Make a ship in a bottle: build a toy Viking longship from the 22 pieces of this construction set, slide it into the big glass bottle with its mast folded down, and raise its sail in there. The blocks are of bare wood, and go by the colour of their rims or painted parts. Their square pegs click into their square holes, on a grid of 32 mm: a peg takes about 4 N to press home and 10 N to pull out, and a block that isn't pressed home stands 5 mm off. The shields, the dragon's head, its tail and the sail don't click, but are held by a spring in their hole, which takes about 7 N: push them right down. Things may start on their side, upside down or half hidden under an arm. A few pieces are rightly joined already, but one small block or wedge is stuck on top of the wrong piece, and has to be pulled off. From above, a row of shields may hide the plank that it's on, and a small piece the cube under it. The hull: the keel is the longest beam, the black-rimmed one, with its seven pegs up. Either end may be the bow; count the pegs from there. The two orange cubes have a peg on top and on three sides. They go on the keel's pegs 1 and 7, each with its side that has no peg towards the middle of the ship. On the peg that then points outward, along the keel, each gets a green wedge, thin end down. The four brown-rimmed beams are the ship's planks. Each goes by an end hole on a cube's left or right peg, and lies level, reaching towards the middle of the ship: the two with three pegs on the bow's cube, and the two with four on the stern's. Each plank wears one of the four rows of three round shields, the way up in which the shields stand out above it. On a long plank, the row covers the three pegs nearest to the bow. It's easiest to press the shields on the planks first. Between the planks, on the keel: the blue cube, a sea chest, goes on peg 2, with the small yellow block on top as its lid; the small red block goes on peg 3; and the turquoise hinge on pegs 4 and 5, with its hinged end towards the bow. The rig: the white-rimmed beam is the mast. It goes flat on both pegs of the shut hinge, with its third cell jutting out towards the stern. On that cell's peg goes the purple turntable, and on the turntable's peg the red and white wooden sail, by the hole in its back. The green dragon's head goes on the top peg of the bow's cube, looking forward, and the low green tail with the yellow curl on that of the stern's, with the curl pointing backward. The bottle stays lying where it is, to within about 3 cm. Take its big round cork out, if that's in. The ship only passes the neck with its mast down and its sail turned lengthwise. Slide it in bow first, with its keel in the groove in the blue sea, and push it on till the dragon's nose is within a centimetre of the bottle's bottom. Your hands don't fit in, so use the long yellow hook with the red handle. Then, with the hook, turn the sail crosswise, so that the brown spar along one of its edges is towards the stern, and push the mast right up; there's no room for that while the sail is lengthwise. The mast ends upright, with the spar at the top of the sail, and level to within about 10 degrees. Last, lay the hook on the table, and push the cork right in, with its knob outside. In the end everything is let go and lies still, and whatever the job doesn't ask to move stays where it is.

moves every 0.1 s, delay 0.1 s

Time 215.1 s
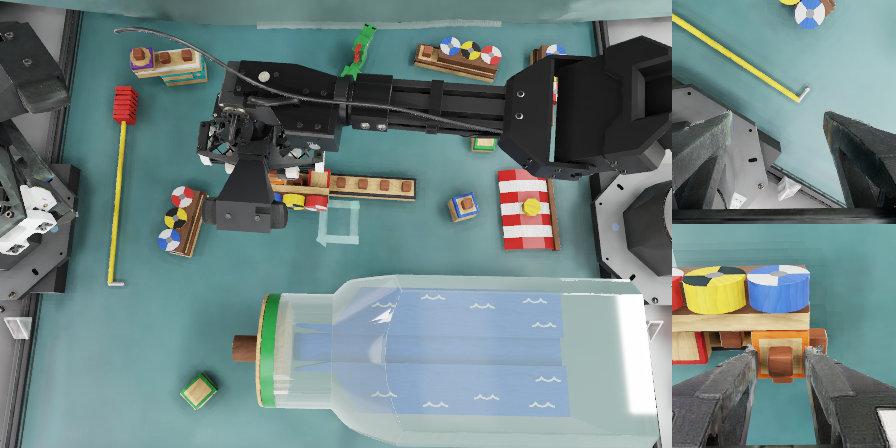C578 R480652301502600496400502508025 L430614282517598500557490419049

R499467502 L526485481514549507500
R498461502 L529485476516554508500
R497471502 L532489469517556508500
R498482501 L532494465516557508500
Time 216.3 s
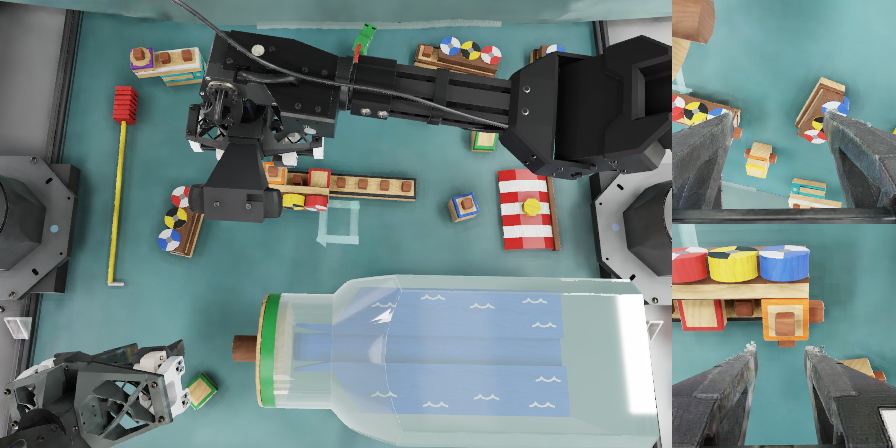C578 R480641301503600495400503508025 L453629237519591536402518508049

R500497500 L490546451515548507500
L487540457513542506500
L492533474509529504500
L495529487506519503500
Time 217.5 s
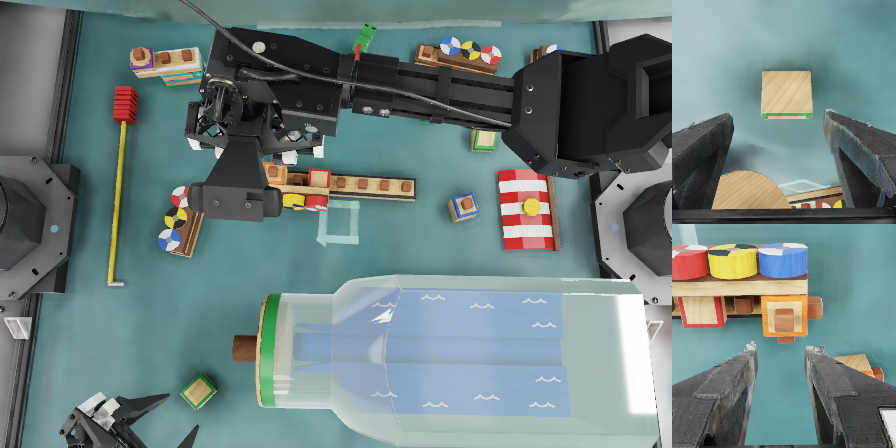C578 R480640301502600496400503509025 L450655221532587538425499566049

L499498506
L499497505
L500497504
L499496502
L500496500
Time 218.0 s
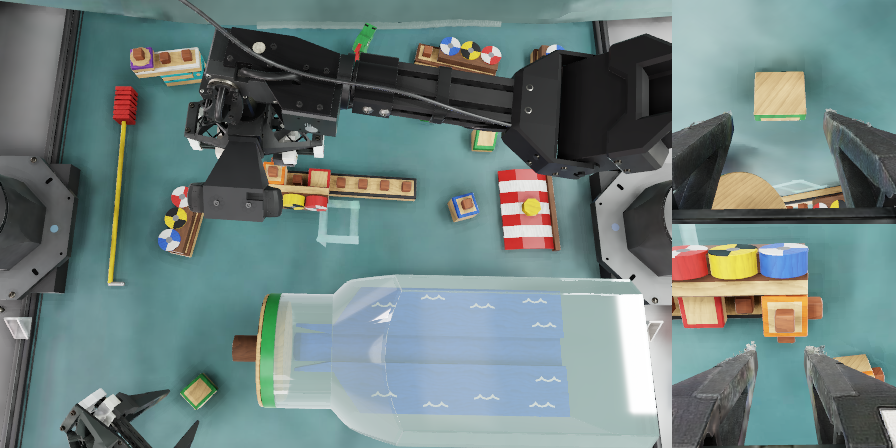C578 R480640301502600496400503509025 L450655223532586539425498566049

L500496500
L500497500
hold
hold
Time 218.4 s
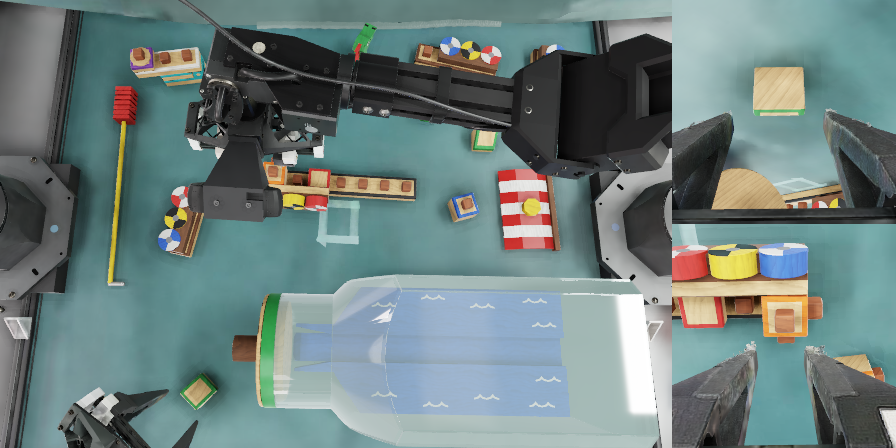C578 R480641301502600496400503509025 L449654223532587538425499566049

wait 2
L503504504
L506508507
L509514510
L510520511
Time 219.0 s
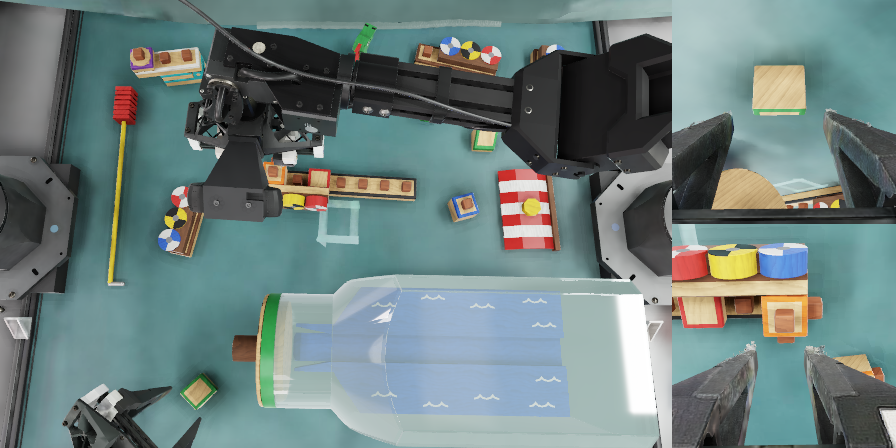C578 R480641301502600496400503509025 L451655224533587538425499566049

L508524511
L507526510
L503519507
L501513505
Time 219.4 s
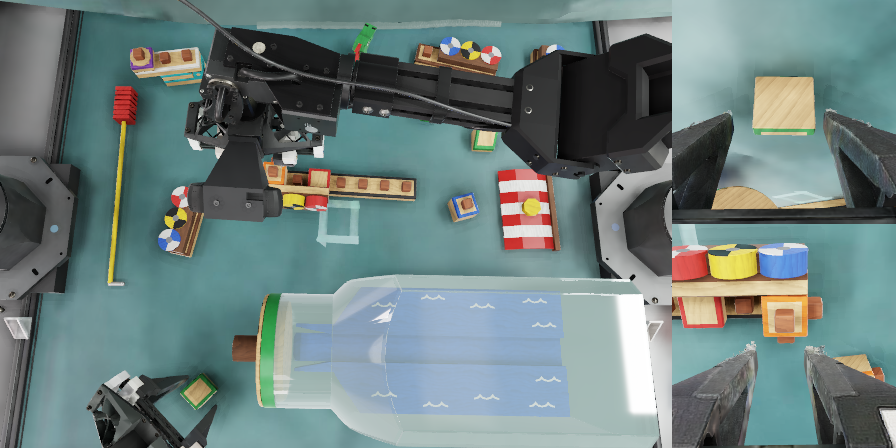C578 R480641301502600496400503509025 L454661227533587537425500566049

L499509503
L499508502
L499507502
L498507502
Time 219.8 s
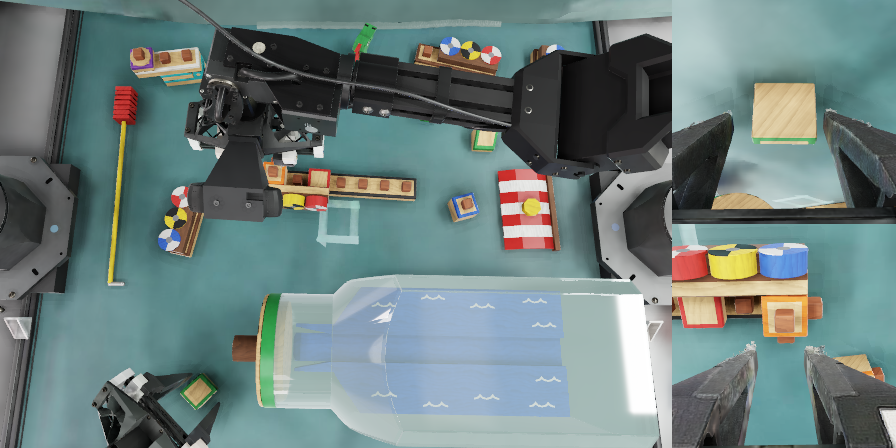C578 R480641301502600496400503509025 L454662227533587537425500566049

L499505502
L499503501
L500502501500500500460
L500500501500500500460
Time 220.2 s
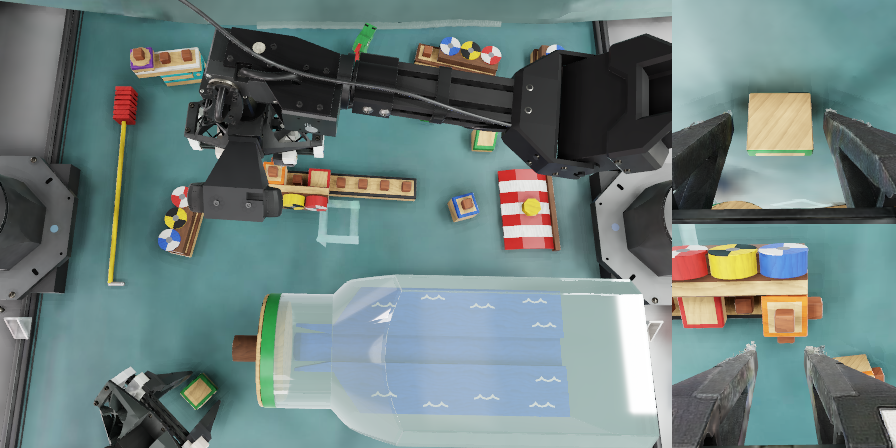C578 R480641301502600496400503509025 L454663227532587538425499566043

L500500500500500500465
L499500500500500500471
L499500500500500500471
L499500500500500500471
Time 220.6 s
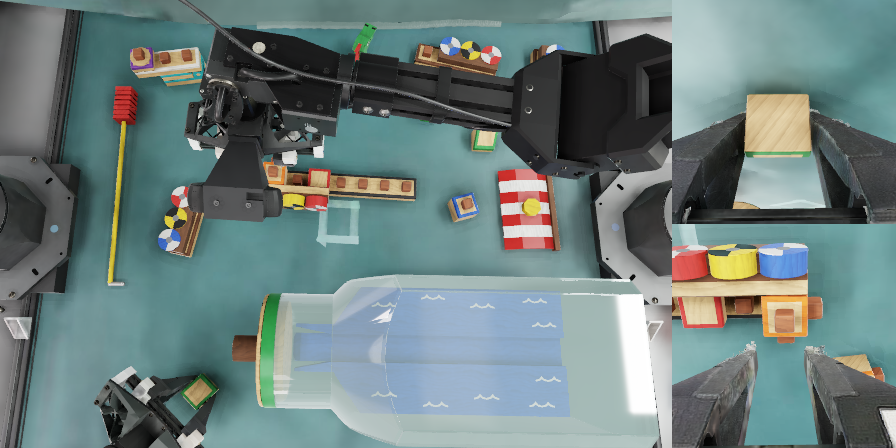C578 R480641301502600496400503509025 L454663228532587538425499566030

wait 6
R501500500500509500500 L500488500
R504499500500519500500 L500477500
R506497499500532500500 L501468499
R508497498501540500500 L502463497
R511497498501549500500 L508460493494499496490
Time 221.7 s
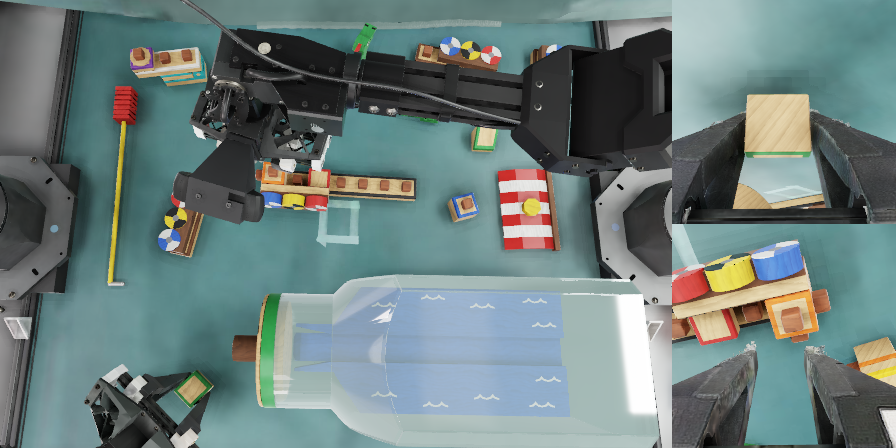C578 R482640300502600495410504544025 L453657229531586540425497566030

R514498498501554499500 L513458489490498493490
R515498498501557499500 L519448488486497489490
R517499498501557499500 L523438489482495487490
R517499498501557500500 L526424493478493484490
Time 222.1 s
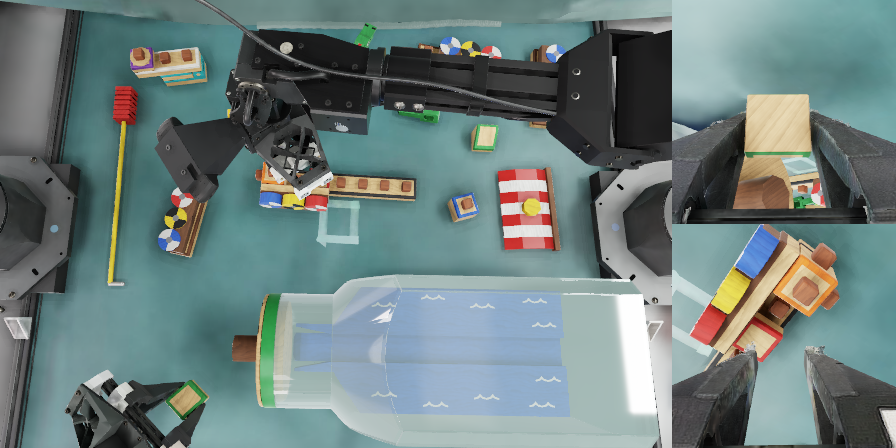C578 R486640300501600496455504589025 L456645227537587532423508564030

R518500498501557500500 L527415497476491482490
R520501498501557500500 L529413507473489479490
R521502497500557500500 L530414514471488478490
R522503497500557500500 L535419526469486476490
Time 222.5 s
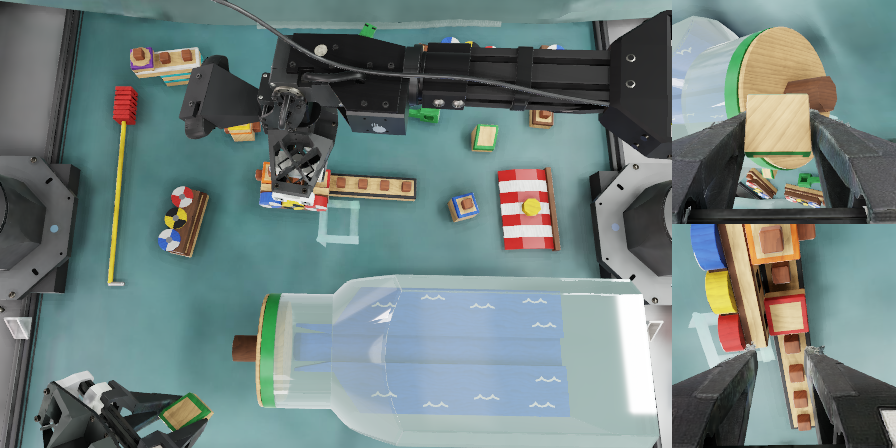C578 R492640300499600497528503596025 L464619228551585513422540548030

R523503497500557499500 L539425535468484475490
R524505498500557499500 L540435545469483474490
R525507497500556499500 L539447552470483474490
R523507498500550499500 L534458554472485476490
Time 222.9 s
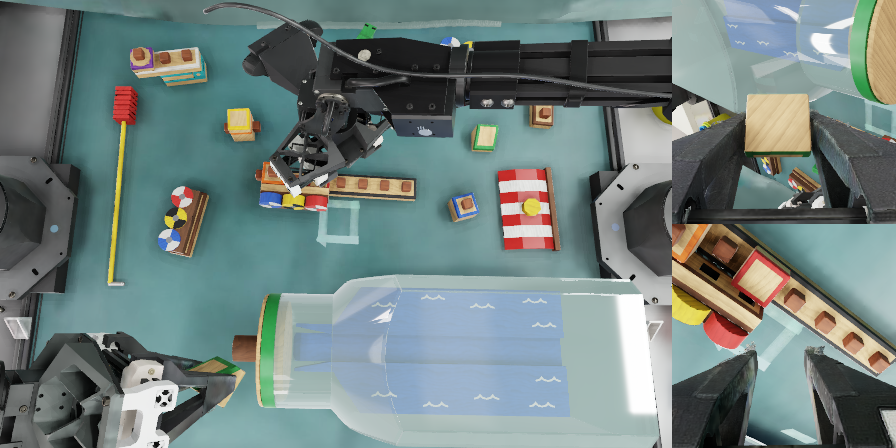C578 R501640299498600498587502550025 L477596241573568496432573511030

R522507498500544499500 L530465554473486477490
R516513499500532500500 L523473552475488478490
R512520500501522499500 L518479551477490479490
R507523503501511498500 L511483550479492481490
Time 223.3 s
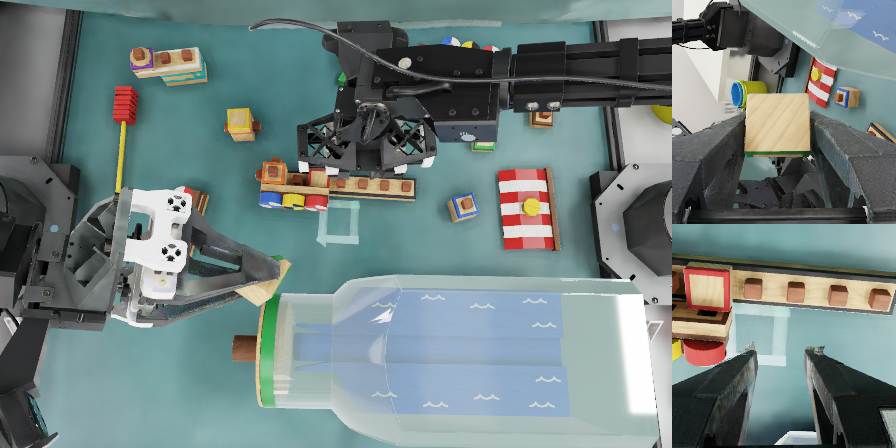C578 R508642299498600499600502500025 L487586260589545493455585474030

R504523506502504498500 L507486549479494482490
R503522508502501497500 L500490547480495483490
R504524508502501496500 L495493545480496484490
R504522507501501496500 L490499543479496485490
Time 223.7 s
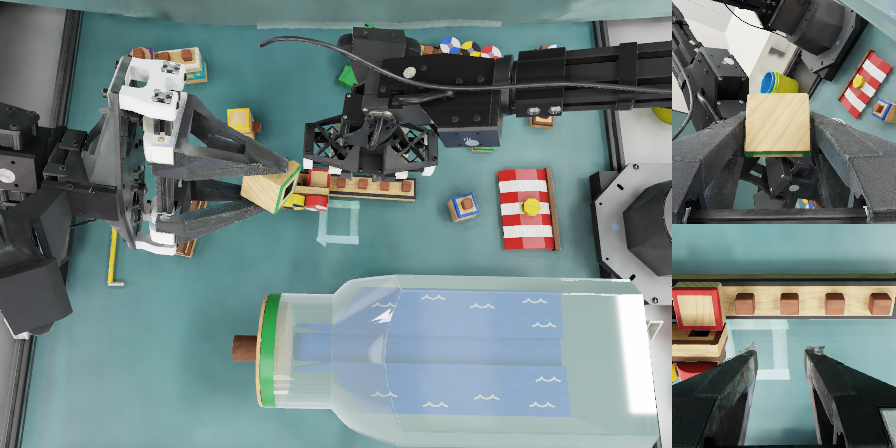C578 R509645300497600500600503493025 L488583277597525492475583450030

R504519504501500496500 L486504541478497487490
R504517502501500496500 L482514539477498490490
R503515502501500497500 L480521538477498492490
R503515501500500496500 L478540535475497498490
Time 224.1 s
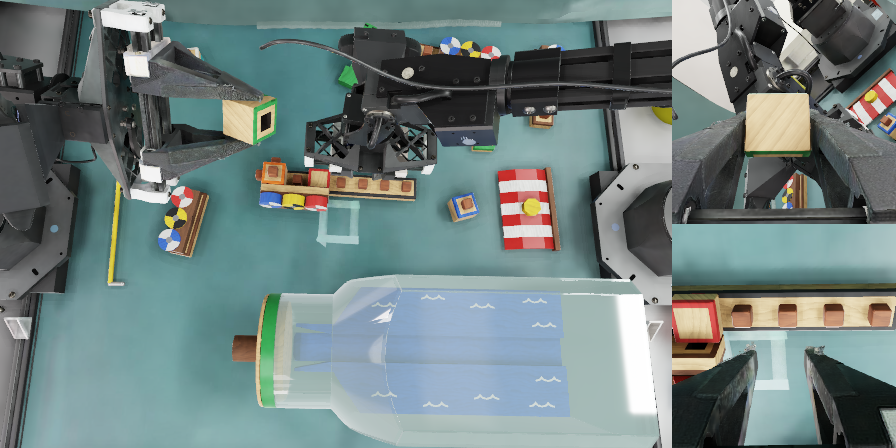C578 R509646301497600501600503493025 L482587292599509491487569428030

R503514501500500496500 L478556533472496503490
R502511501 L480570527472495510490
R500505501 L482576521474494514490
R500502501 L483579512477494518490
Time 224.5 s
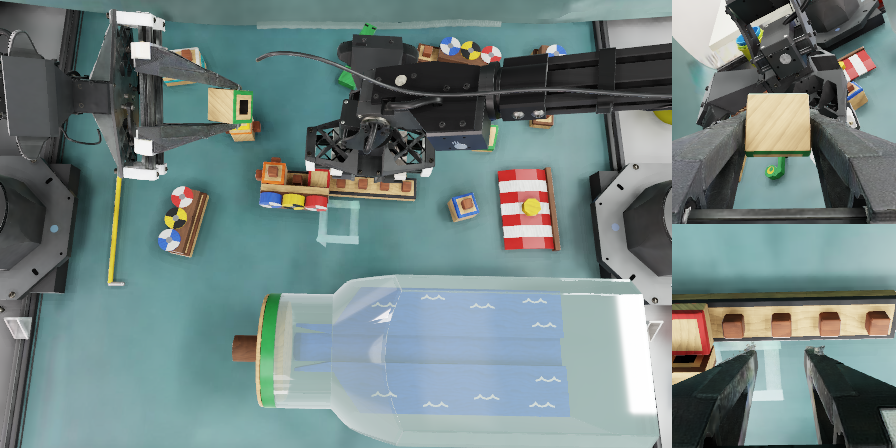C578 R510650301500600501600500493025 L473610303599516494488538408030

L482580506479494520490
L478579500479494521490
L474579497479494521490
L477568494482495518490
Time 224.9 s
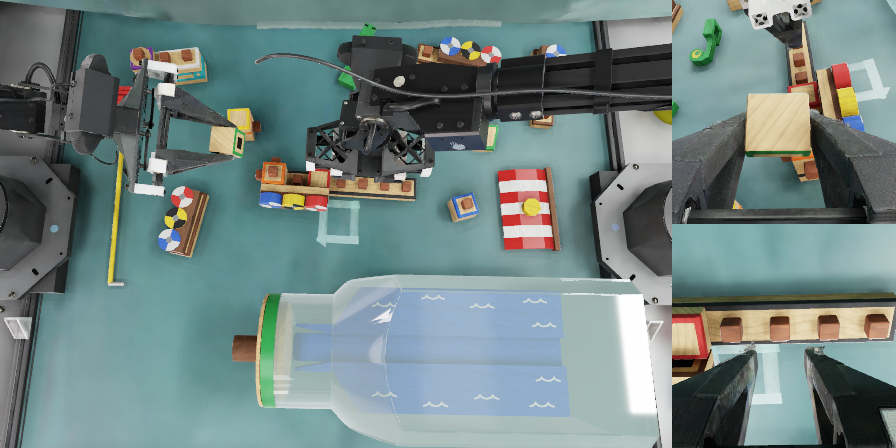C578 R510650301500600501600500493025 L467635304593537493487514402030

L481556494486495514490
L491538496492496507490
L498526499496498503490
L506514500
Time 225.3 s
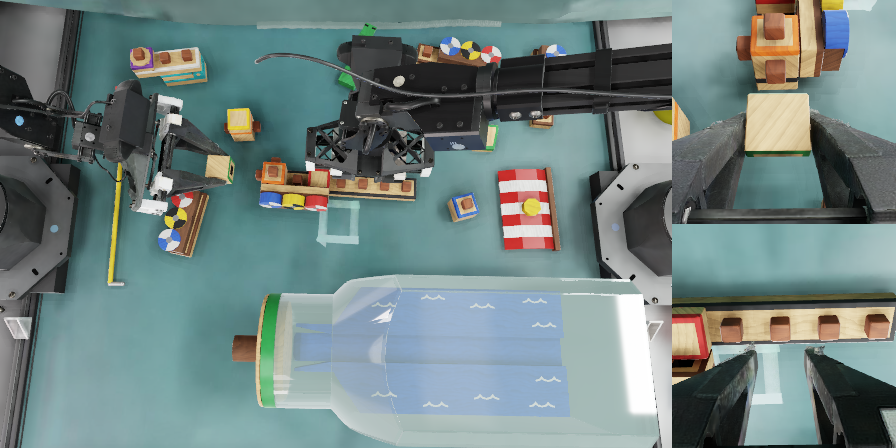C578 R510650301500600501600500493025 L461654302586550492492497400030

L511506500499500498490
L515502501500500497490
L516500501500500497490
L512500501
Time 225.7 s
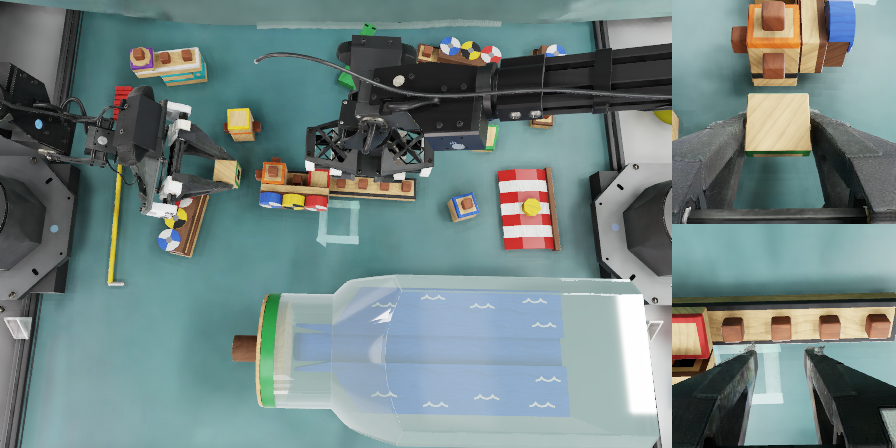C578 R510650301500600501600500493025 L464656302586550491492496400031

L507499501
L505499501
L505499501
L504499501
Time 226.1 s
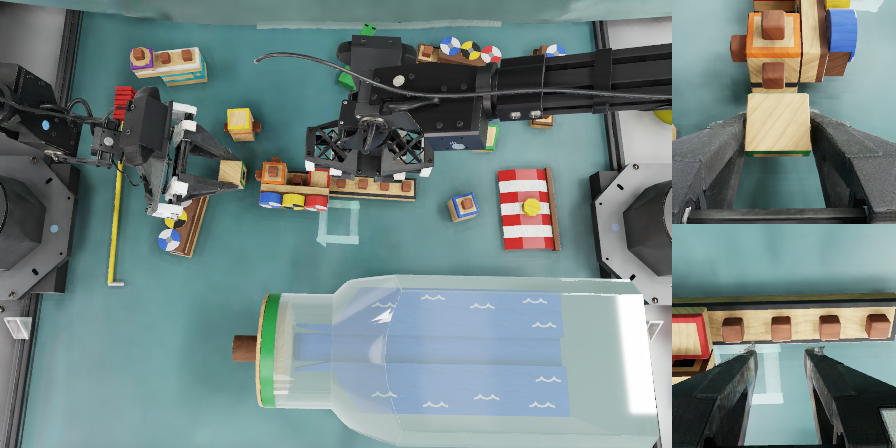C578 R510650301500600501600500493025 L465656302586549491492496400031

L504500501
L503499502
L502499501
hold
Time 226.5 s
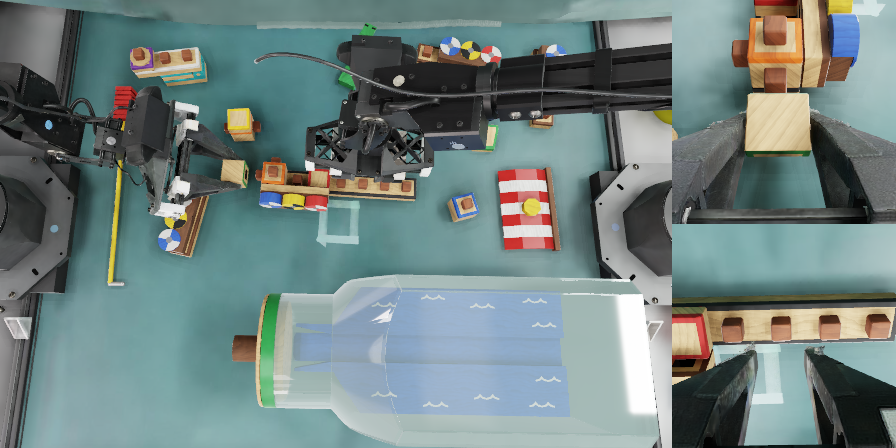C578 R510650301500600501600500493025 L466656302587549491492496400031

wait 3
R500513499500500501500
R500526499
R502530498500500501500
R502526498
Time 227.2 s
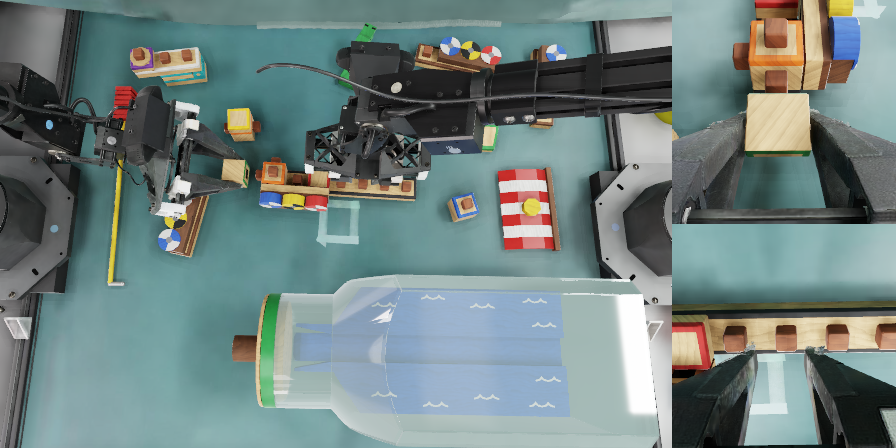C578 R509655301499600501600502493025 L466655302587548491492496400031

R503516499
R503510499
R504506499
R504504499
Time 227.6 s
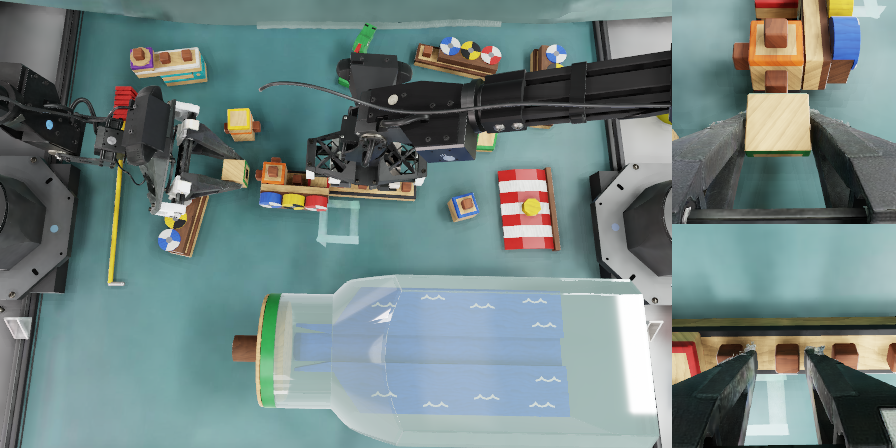C578 R509659301498600501600502493025 L466655302587548491492496400031

R504504499
R504504499
R502502499
hold
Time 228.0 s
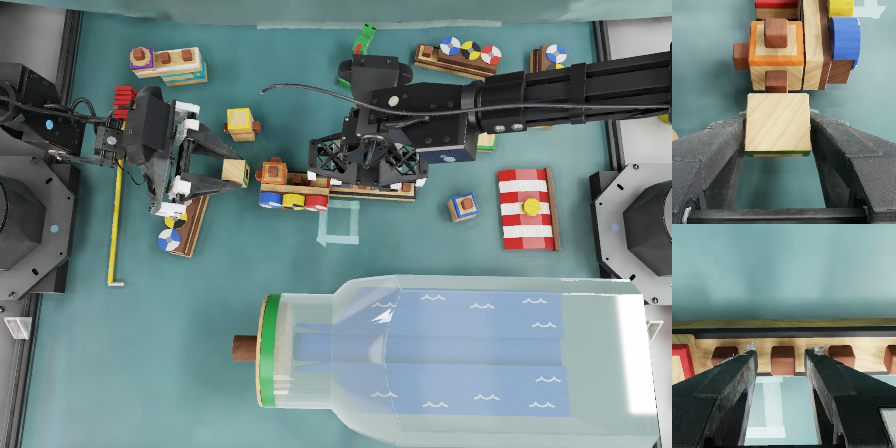C578 R510660301498600501600502493025 L466655302587548491492496400031

R501501500500500499475
R501501499500500499475
R500500500500500500488
R500500500500500500488
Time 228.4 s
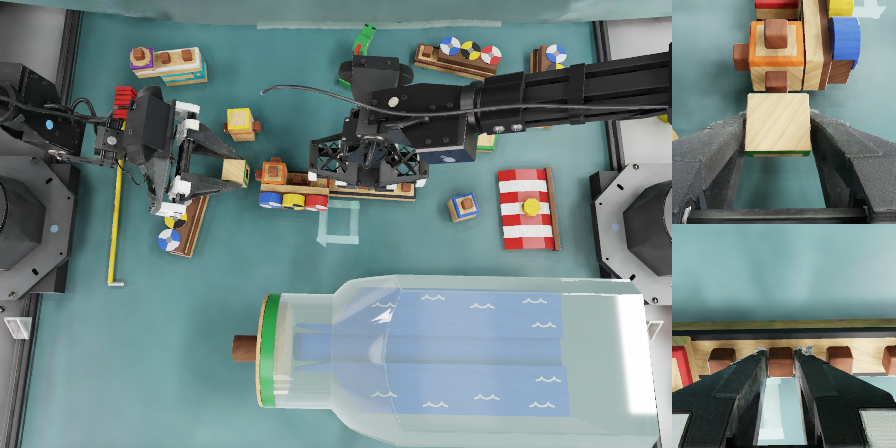C578 R510660301499600501600502492013 L466655302587548491492496400031

R500500500500500500488
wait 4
L503502501501500499490
L505504502500500498490
L507503500
L507502501
L505500500
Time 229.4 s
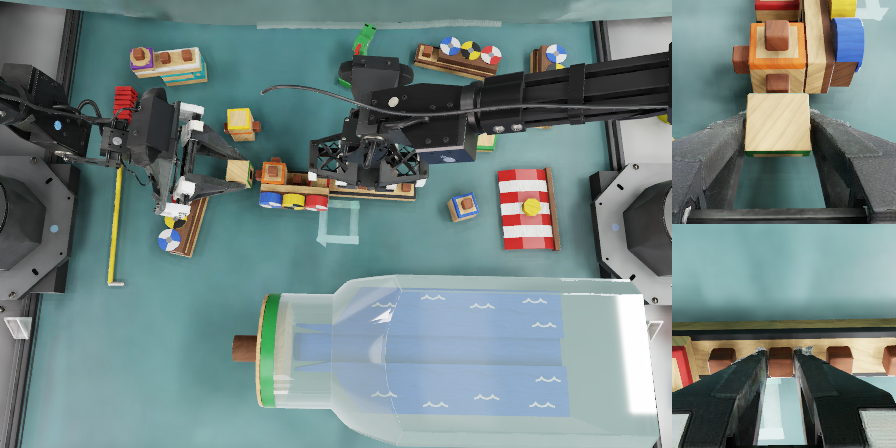C578 R510660301499600501600502492013 L468657302588547491491497400031

L502500500
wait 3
L502501501
L504500500
L506500500
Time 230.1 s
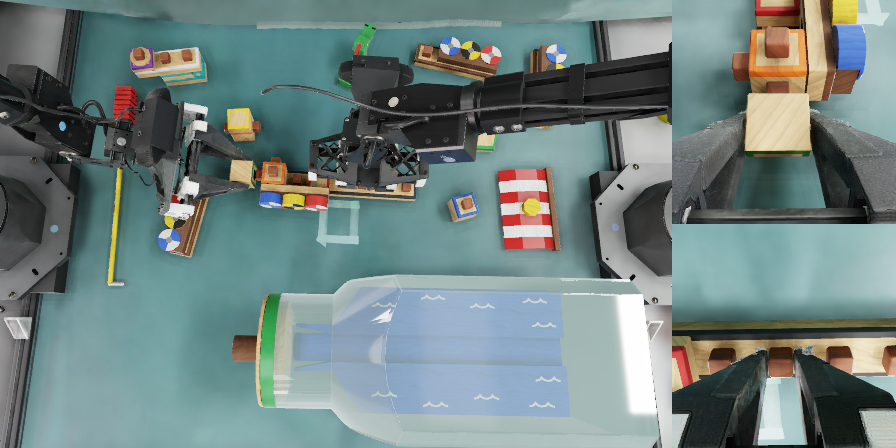C578 R510660301499600501600502492013 L469657302588547491492497400031

L508500500
L507500500
L503500500
L501501500
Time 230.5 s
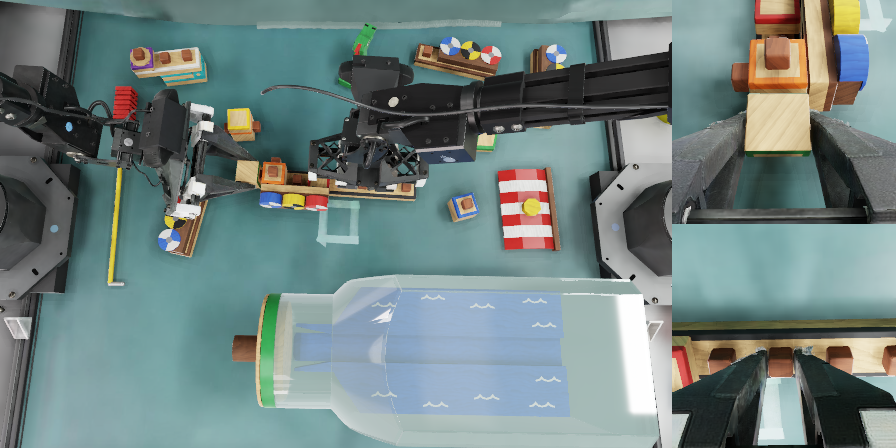C578 R510660301499600501600502492013 L471657302588547491491497400031

hold
hold
L501501499
L501502499500500501490
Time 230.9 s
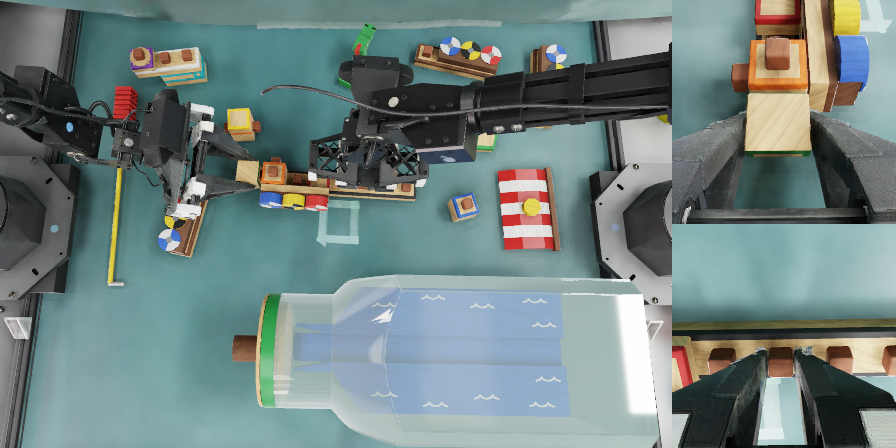C578 R510660301499600501600502492013 L471657302588547491492497400031

L501502499
L501503500
L500503500
L501503499
L501503499
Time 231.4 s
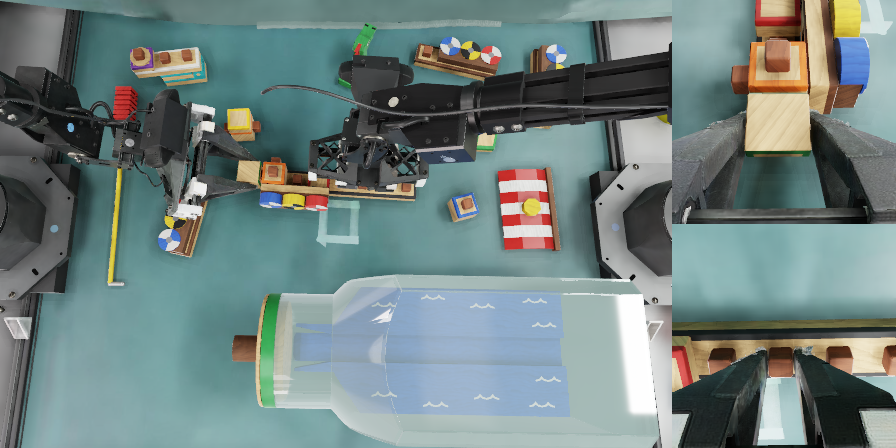C578 R510660301499600501600501492013 L471657302588546491492497400031

L501502500
L500503499
L500503499
L500503499
L500503499
L501502499
L500503499
L500503500
R496500499501500501490 L505499499500501500490
R492499499501500503490 L509495498500501498490
R489498499501499504490 L511492496501501497490
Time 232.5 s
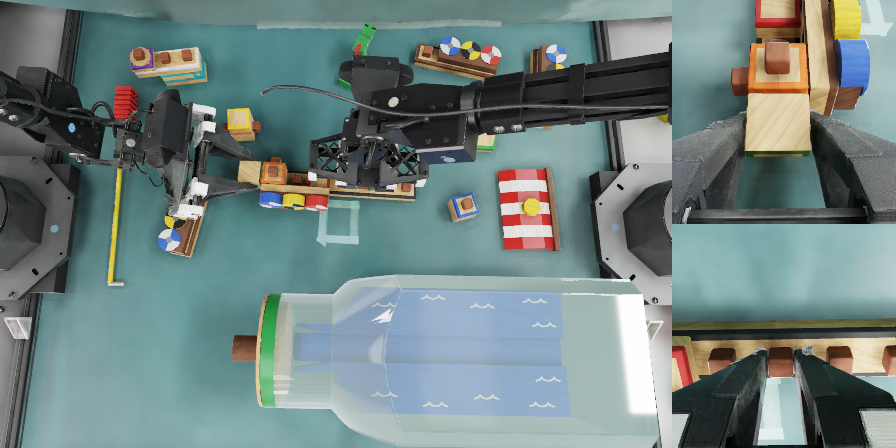C578 R510660301499600501600501492013 L472657302588546491492497400031

R486498498501499506490 L513490495501502495490
R485497498501499506490 L513489495501503495490
R484498497501499506490 L513489495501503495490
R485498498501499507490 L513489495501503495490
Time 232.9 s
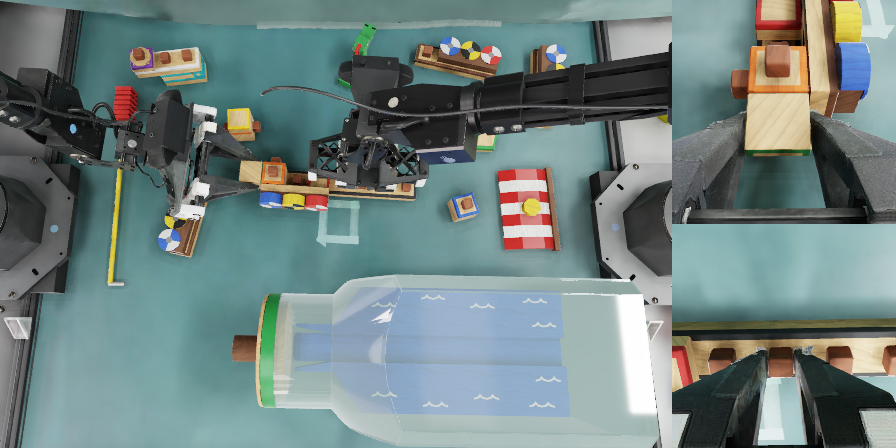C578 R510660301499600501600502492013 L472657302588546492493497400031

R484497498501499507490 L513489495501503495490
R490499499500500504490 L509493497501502497490
R497500500500500501490 L504498500500501500490
R499500500 L499500500
R501500500500500500490 L494501501500500501490
L495501502
L496501500
L495501501
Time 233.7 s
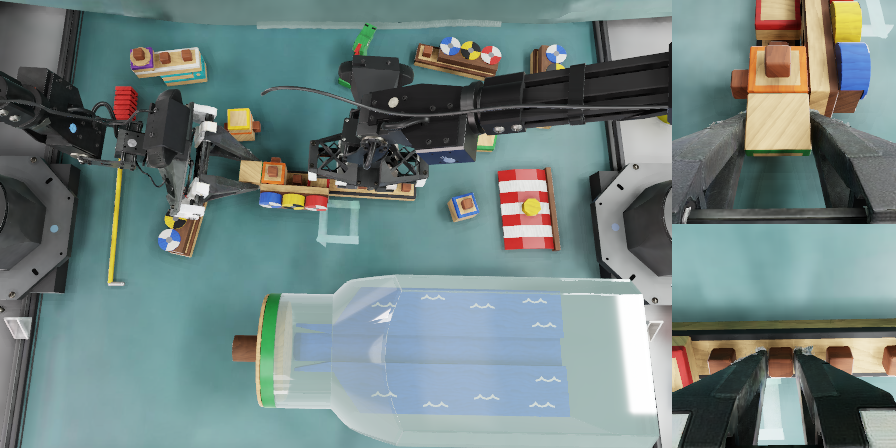C578 R510660301499600501600502492013 L472657302588546491492497400031

L496501500
L496501500
L496501501
L496500500
L496500501
L497500501
hold
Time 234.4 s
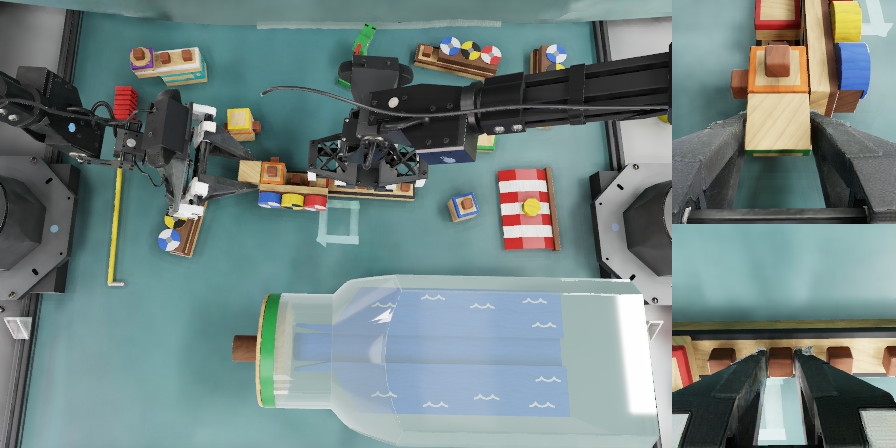C578 R510660301498600501600502493013 L472657302588547491492497400031

L498501500
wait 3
L498501500
L498501500
hold
hold
R495499499500500502490 L504497499500500497490
R489498498501499505490 L511493497500501494490
R486497498501499506490 L514490496500502493490
R482496497501499507490 L516487495500503493490
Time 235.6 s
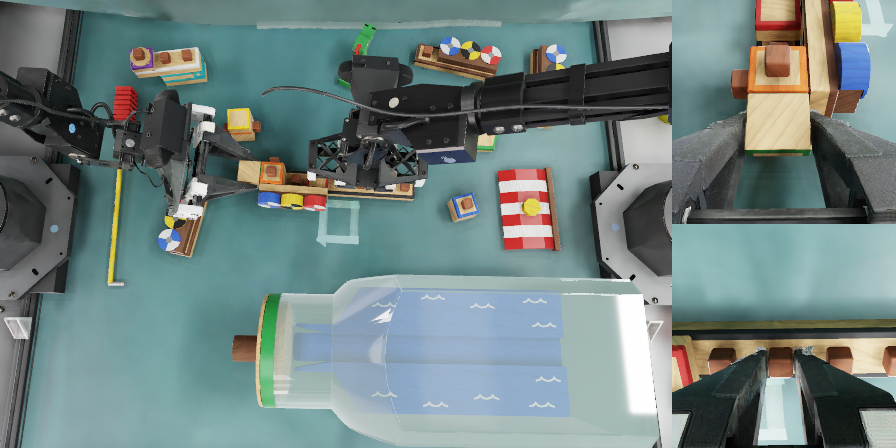C578 R510660301497600502600503493013 L472657302589546492492497400031

R482496497501499508490 L517486494500503493490
R480495497501499509490 L518485494501503492490
R480495496501499508490 L517485494501503492490
R481495497501499508490 L517486494501503493490
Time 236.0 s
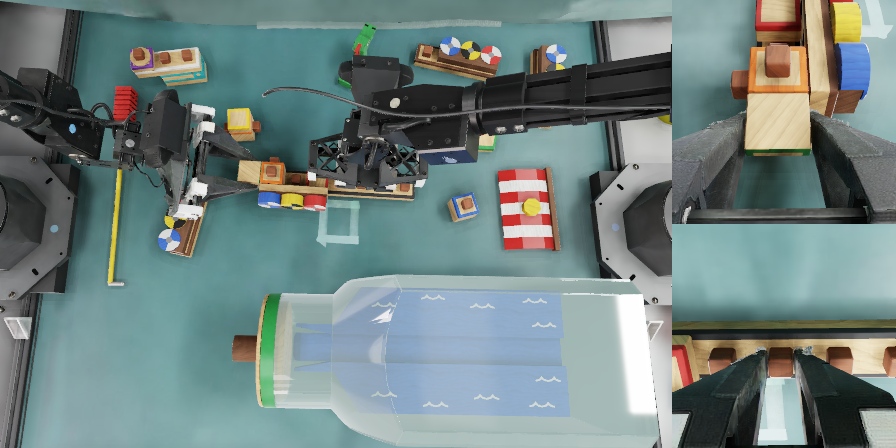C578 R510660301497600502600503493013 L472657302589545492492496400031

R488497498501499504490 L511492497500502496490
R496499499500499501490 L505498500500500499490
R499500499500500500490 L500500501500500500490
R502501500500500498490 L495502502499500501490
L495502501
L497501502
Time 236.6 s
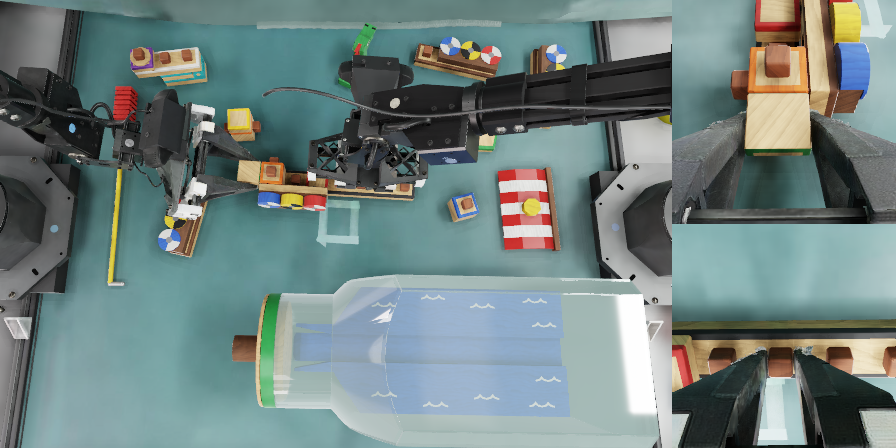C578 R510660301497600502600503493013 L471656302589545491492497400031

L497502501
R502501500 L498502502
L498502502
R502501500 L498502502
R502501500 L498502502
L498502502
R501501500 L499501501
R500500500500500500490 L500501501500500501490
R500500501500500500515 L500501501500500501515
R500500500500500500515 L500500501500499500515
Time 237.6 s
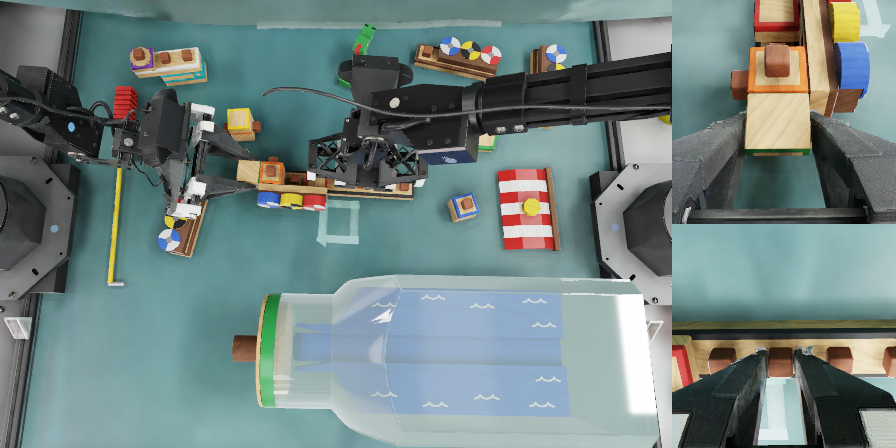C578 R509660301497600502600503493014 L471657302589545490491497400031

R500500500500500500512 L500500500500499500512
hold
L503498500
R498499500 L502498500
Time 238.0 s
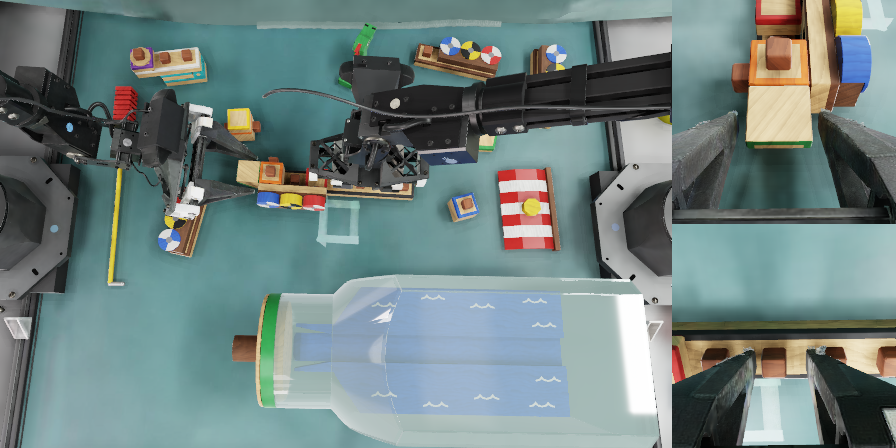C578 R510660301498600502600502493027 L470657302588546491492496400043

R498499500 L502498500
R498487500 L494494501
R499475500 L486489502
R497463500 L476483503499500499500
R495456501 L471478503
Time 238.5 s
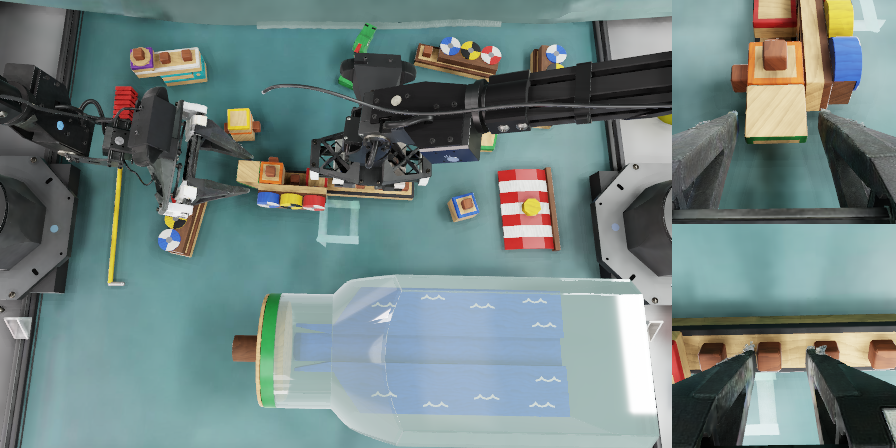C578 R511657301499600502600501493027 L468654302589545490491497400043

R496468501 L477473501498501500500
R496482501 L485470498
R496491500 L493475516501492506500
R496492501 L499481535502483510500
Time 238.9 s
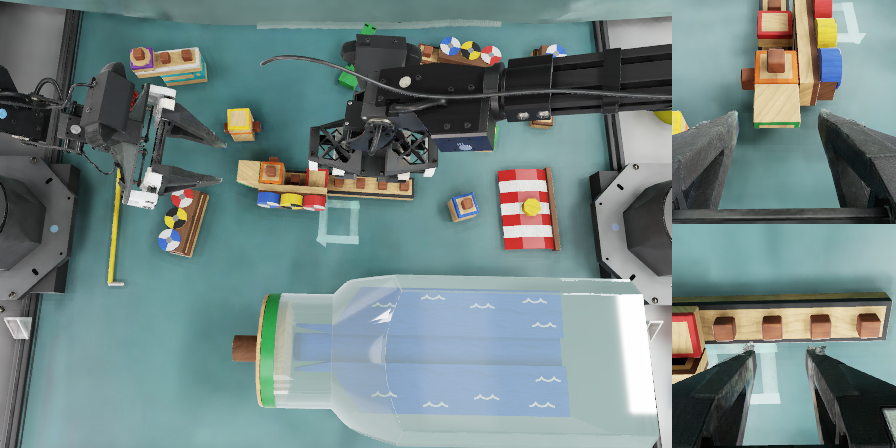C578 R511650301499600502600501493027 L461644303589545490492494400043

R495492500 L501490554500472514507
R495492500 L502494564498466515507
R496493500 L497499561494462516506
R498495500 L492502554490460516500
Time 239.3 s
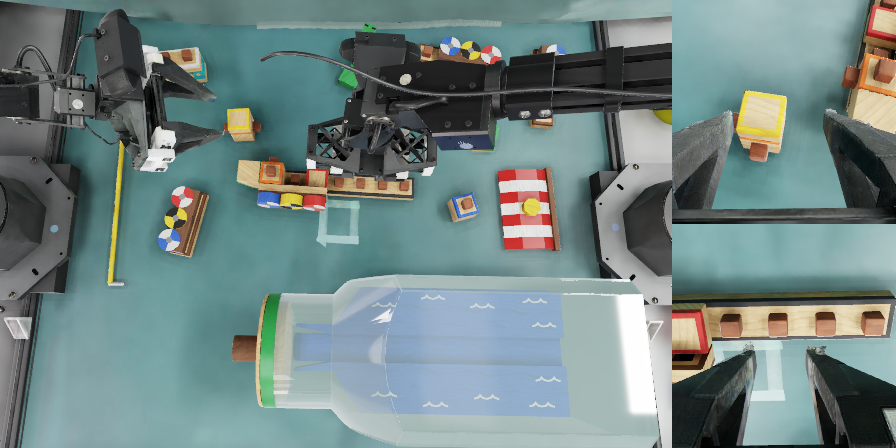C578 R510648301498600502600502493027 L460642321578560518527494404050

L488504537485461517500
L486506525482462517500
L485509503476465518505
L485509489473467518505
